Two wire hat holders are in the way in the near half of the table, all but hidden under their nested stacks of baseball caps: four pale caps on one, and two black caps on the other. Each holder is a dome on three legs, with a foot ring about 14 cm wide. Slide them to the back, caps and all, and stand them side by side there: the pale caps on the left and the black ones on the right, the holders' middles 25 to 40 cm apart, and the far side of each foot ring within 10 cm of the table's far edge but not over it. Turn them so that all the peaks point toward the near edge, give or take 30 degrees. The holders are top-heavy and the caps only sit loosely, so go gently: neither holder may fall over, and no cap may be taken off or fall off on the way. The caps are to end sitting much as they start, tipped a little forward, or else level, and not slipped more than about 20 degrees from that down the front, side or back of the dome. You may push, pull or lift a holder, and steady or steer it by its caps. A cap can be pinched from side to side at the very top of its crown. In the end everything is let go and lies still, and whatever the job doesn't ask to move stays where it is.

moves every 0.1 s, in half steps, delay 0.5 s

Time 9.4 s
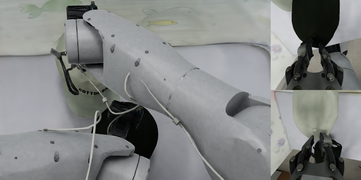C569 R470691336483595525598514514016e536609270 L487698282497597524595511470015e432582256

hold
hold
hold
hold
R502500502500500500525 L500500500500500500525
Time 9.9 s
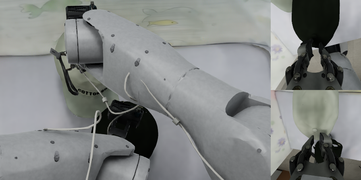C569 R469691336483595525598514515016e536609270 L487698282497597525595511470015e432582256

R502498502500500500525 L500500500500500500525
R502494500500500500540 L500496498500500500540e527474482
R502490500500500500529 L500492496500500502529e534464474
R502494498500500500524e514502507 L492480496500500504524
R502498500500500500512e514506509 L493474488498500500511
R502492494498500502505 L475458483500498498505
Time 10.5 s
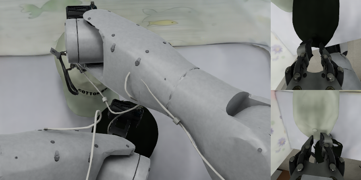C569 R469691336482595524598514514027e536609270 L487697283497597525595511470027e432581255

R506482492 L455448477e470450430
R525464485500502500500 L427454488498496500500e454454423
R541454478 L406462499500494502500
R564454470498510500500 L399474506500492500500
R576460458496516500500e586444495 L399480510498494500500
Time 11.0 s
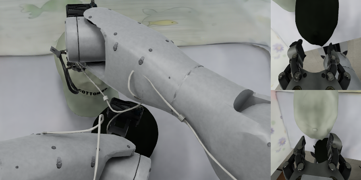C569 R469689336482595524598515515069e539607271 L485691281496597525595511471069e432575248

R581476443496516498500e591450489 L399484520498492500500
R578486434494516500500 L400486526498492500500e432516458
R571498422494516500500 L406488535498492500500e440520469
R563502417496516500500 L414490541500492498500
R547510405494516500500e546462469 L427492546500492498500
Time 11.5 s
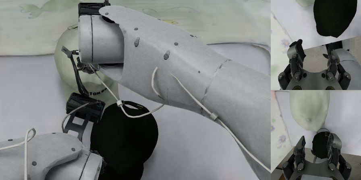C569 R479681330484596524599514510069e549598270 L466683282496597525596511473069e420568233

R536514402494516500500e524456461 L441494547498494498500
R521520405496514496500 L466496538
R506524402496514496500 L483504523498496500500
R479526409496514498500e442458459 L496510506
R465526416496512498500e421460453 L500510496
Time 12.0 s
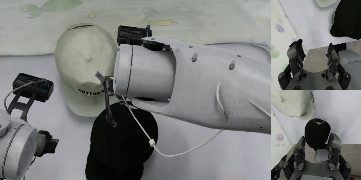C569 R495680312488597522599514493069e567589266 L443679291494597525597512478069e408571225

R463522444500510494500 L500508494
R460520458500508494500 L500508494
R465514474 L500508494
R475508485500502498500 L500508494
R488504495 L500506494
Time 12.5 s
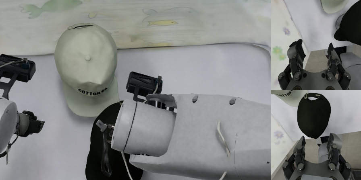C569 R495685288490598518596514477069e565580258 L437677298494596526597511481069e407572226

R496502500 L500504496
L500504496
hold
hold
hold
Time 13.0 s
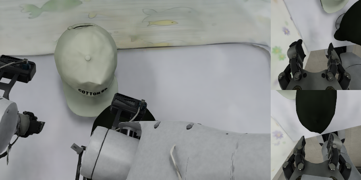C569 R487689280494598518595511472069e551578254 L437678298494597525598511481069e407572226

hold
R498508504500502500500
R496516508
R496526508502502500492
R496532508502504498492
R500532504500502498485
R500528504500502500489
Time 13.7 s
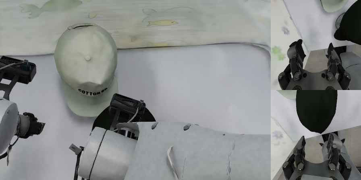C569 R487689280494598518595511472069e550578254 L437678298494597525598511481069e407572226

R500520504500500500477
R500514500500500498482e505518520
R500508500500500500460e511516521
R498504496498500502462
R500500500500500500475
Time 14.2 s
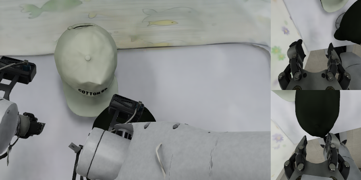C569 R486696282494598520594512469053e547581256 L437678298494597525598511481069e407572226

R500500500500500500485
R500500498500500500485
R500500500500500500485
R506500504
R514498509500496500490
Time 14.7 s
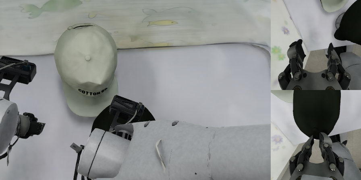C569 R486698282495598520594511469015e548583259 L437678298494597525598511481069e407572226

R531498520500494500490
R544498529500494500490
R558500539500494500490
R564500546498492500490
R569500550498492500490
R571500552500492500490
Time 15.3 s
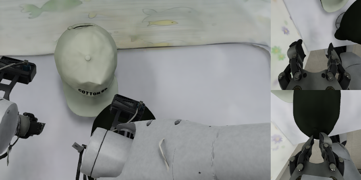C569 R487697283494598520595512471015e550584259 L437678298494597525598511481069e407572226

R571502554500490500490e548498499
R569502556498490500490e540496496
R571498562500492498490
R570498564502492498490
R565498562500492500490
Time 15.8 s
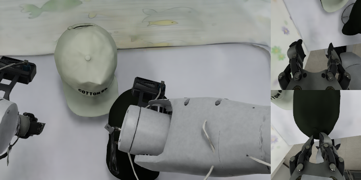C569 R501697294492598520597512480015e563584263 L437678298494597525598511481069e407572226

R562500564500492502490
R562500568502492500490
R562500568502492500490
R558500569500490500490
R558498571500492500490
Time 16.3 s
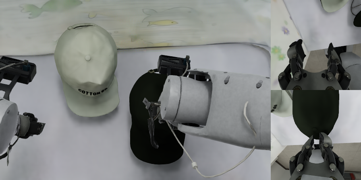C569 R517697307491598518599511491015e573585263 L437678298494597525598511481069e407572226

R556500573502492498490e521530517
R554500571502490500490e521534519
R546500569500492502490
R544500567500494500490
R537500558502494498490
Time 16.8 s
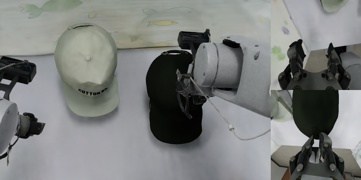C569 R531697323488598517599512502015e579588264 L437678298494597525598511481069e407572226

R529502548502494498490
R520502531
R515500523500498500490e506518508
R507500510e506512504
R502500506
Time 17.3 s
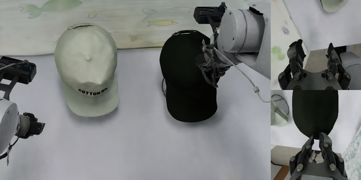C569 R543697339487598516599512511015e581595269 L437678298494597525598511481069e407572226

hold
hold
hold
R502498502500500500525
R502498500500500500525
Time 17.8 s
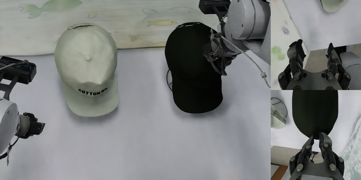C569 R546698345486598516598511514015e581599271 L437678298494597525598511481069e407572226

R502494498500500500540
R502492496500500500529
R504470494500500500524
R507452490500500500512
R510434493500500500505
R513428489
R513432491
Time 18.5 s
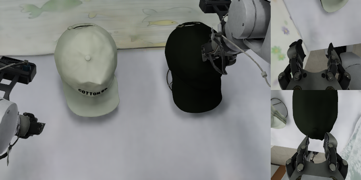C569 R546697345486598516598512514052e581599271 L437678298494597525598511481069e407572226

R510440493e523480477
R508460494e521490485
R502472496
R502488496
R500496498
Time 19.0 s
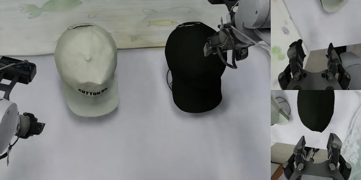C569 R548682343486598515598512514069e583592266 L437678298494597525598511481069e407572226

hold
hold
hold
hold
hold
